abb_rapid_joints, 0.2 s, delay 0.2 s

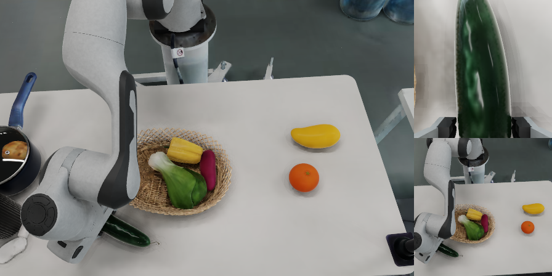R joints -18 70 4 -52 0 109 -27, 710 -195 26, -19 12 -97, 81 -55 -23, 51. Camera 932 50 874, -46 2 -89, 5 100 0
MoveAbsJ [-18.4,69.8,4.1,-51.9,0.0,109.1,-27.5], vmax, fine, tool0;
g_MoveTo 51.2;

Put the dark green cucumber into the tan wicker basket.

MoveAbsJ [-18.4,69.5,4.1,-52.3,-0.1,109.1,-27.5], vmax, fine, tool0;
g_MoveTo 37.2;
